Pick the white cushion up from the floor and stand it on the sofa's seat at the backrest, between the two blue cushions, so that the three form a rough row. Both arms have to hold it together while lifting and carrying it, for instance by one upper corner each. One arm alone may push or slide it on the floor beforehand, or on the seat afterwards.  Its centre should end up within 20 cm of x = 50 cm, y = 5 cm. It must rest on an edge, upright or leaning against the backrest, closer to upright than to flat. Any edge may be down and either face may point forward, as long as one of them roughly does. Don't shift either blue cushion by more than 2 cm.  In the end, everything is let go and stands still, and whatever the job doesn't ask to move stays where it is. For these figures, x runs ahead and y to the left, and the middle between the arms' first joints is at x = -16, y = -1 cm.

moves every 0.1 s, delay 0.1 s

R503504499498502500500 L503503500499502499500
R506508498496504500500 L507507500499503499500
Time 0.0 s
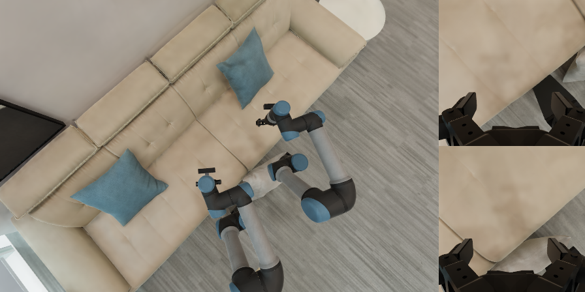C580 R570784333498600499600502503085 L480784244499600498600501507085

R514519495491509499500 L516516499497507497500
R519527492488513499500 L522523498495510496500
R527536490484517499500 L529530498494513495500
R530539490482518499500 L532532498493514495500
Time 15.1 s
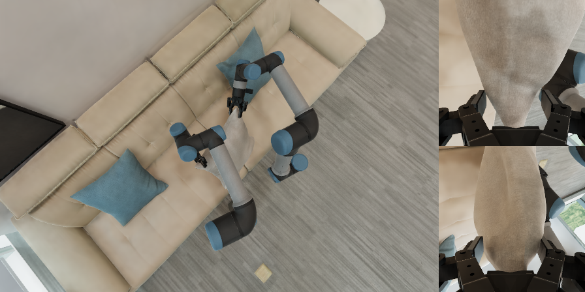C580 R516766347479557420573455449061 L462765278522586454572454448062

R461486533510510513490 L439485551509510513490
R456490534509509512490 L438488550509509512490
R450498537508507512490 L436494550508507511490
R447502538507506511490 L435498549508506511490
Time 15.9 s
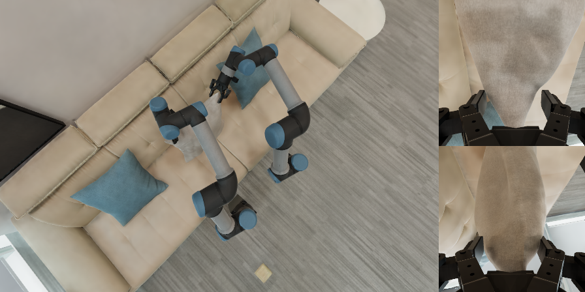C580 R482768374453561436572484432061 L419764313493595469571482431062

R472518523502501503490 L471516524502501502490
R480517515 L480516515
R491513506 L491512506
R494510503 L495509503
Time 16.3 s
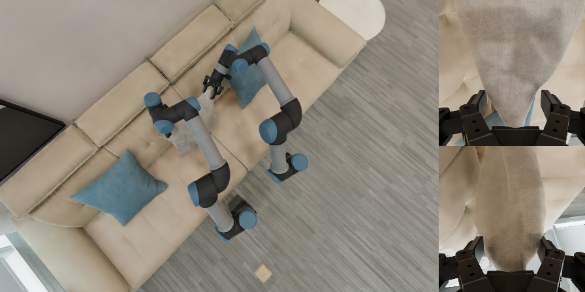C580 R476773379452561437571486431061 L413769319492595470570484431061

R498505501 L498505501
R498504500 L499503500
R498502500
R498502500
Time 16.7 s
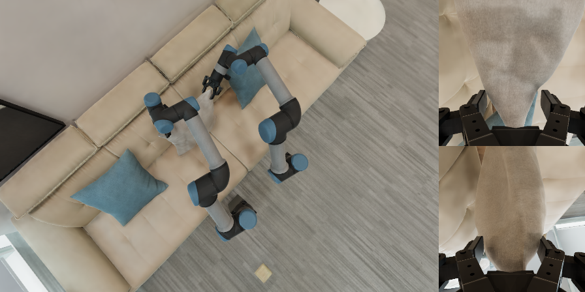C580 R476774379452561437571486431060 L413771319492595470570484431061

hold
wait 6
R500500500500500500524 L500499500501500501524
R499500501500500500524 L499499501501500501524
R498500502500500500524 L498500503501500501524
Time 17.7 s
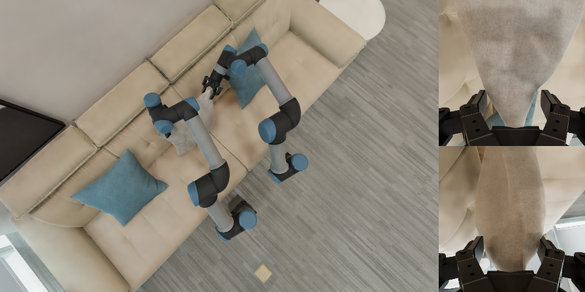C580 R476774379452561437572486431068 L412771319491595470571485431067

R496500504500500500517 L496500505501500501518
R492501507500500500505 L492504509502500503506
R489502510 L488506512504500505500
R485503515 L482508518507500507500
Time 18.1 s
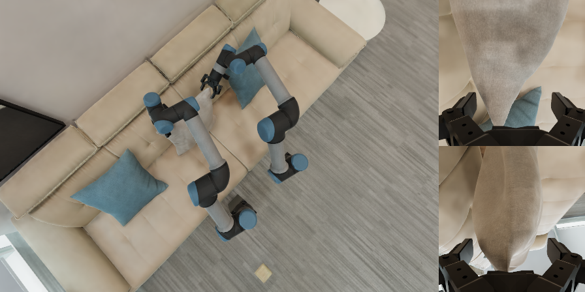C580 R473775382451561438571486431085 L410770321488596473571490430085

R482503517 L479508521509500509500
R479500520501500501500 L477504523510500510500
R478497520502500502500 L477501523509500509500
R481486518506500506500 L480490520509500509500
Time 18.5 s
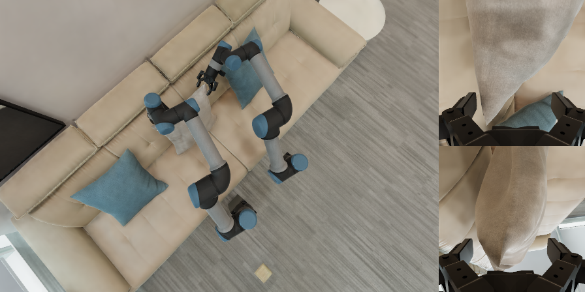C580 R466775389450561438571488431085 L402771329477596485571506430085

R484477515509500510500 L483481517509500510500
R492464508510500510500 L491468509508500509500
R497455502509500509500 L497460504507500507500
R510447491506500505500 L509452493504500504500
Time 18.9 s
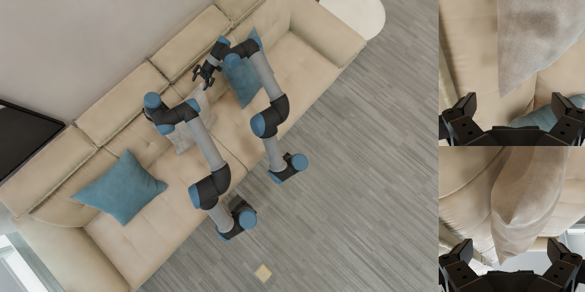C580 R462765393444562445572503430085 L398760333467594495570521431085

R517445484504500504500 L518449485503500503500
R531450473 L532453472
R538458465 L540460464
R546469457 L547471457
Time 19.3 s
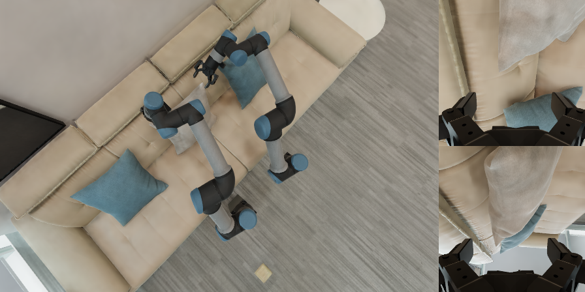C580 R470748384442561446572507430085 L406743324464593497569524432085

R547474456 L549476455
R546482458 L547484457
R543484461 L543488460
R532490471 L531493472
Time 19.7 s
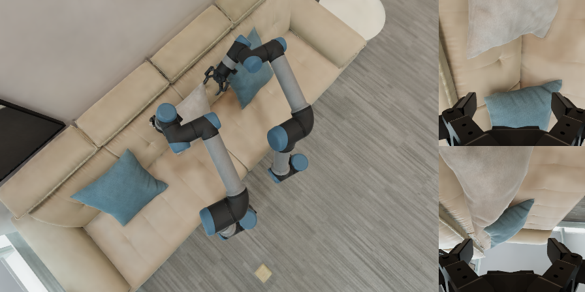C580 R487740367441561447571508430085 L424735307464593497569525432085

R523493480 L523496480
R511497491 L511500492
R507498496 L506503497
R503499500 L501504501
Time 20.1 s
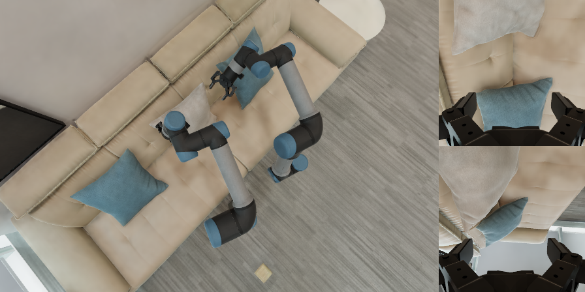C580 R490739364441561447571508430085 L428734303464593498569525432085

R503499500 L501504501
R502499499 L501504501
R502499499 L501502501
R502499500
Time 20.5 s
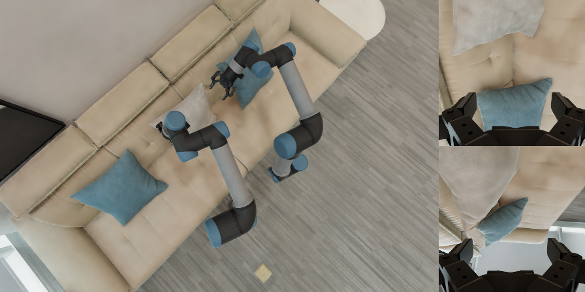C580 R491739364442561447571508431085 L428734303464593497569525432085

hold
hold
hold
hold
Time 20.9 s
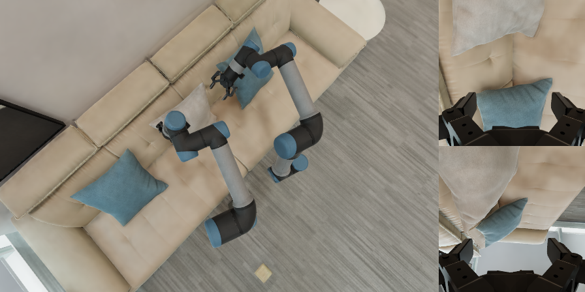C580 R491739364442561447572508431085 L428735303464593497569525432085

hold
hold
hold
hold
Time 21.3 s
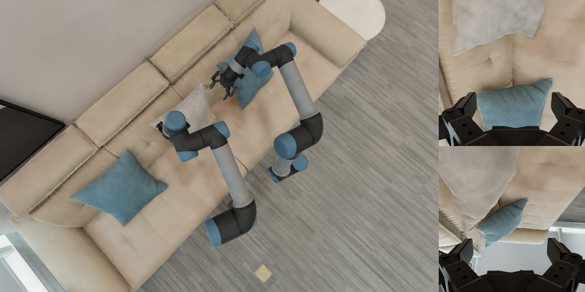C580 R491739364442561447572508431085 L428735303464593497569525432085

hold
hold
hold
hold
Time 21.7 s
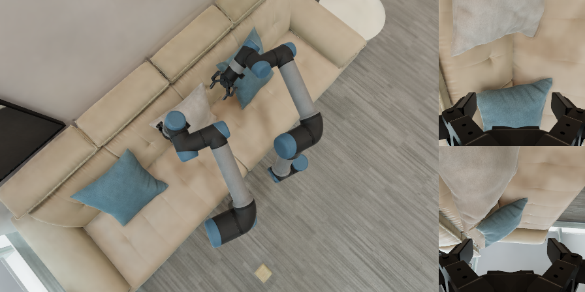C580 R491739364442561447572508431085 L428735303464593497569525432085

hold
hold
hold
hold
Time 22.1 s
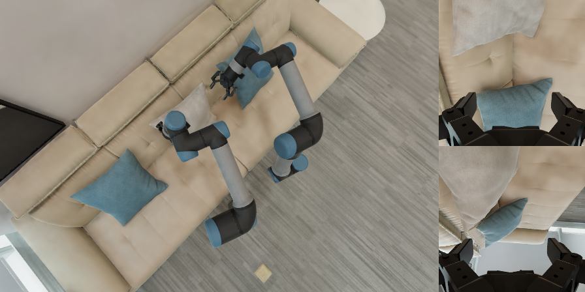C580 R491739364442561447572508431085 L428735303464593497569525432085

done
